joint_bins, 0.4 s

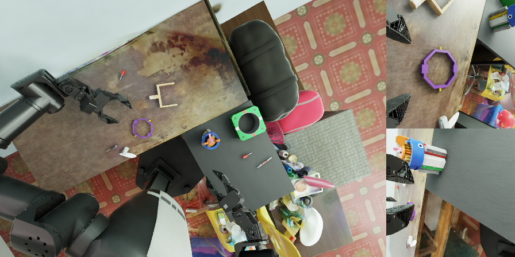R joints 139 -100 -128 -149 127 -40 -28, 258 -74 135, 3 71 -71, -100 4 0, 34. L joints -103 114 -132 -97 26 -31 -72, 187 400 48, -2 -71 -71, -100 3 0, 85. Camera 416 173 819, -8 -7 -99, 66 -75 0

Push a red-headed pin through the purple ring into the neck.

128 128 128 128 128 128 128 96 127 129 128 128 128 128 128 223
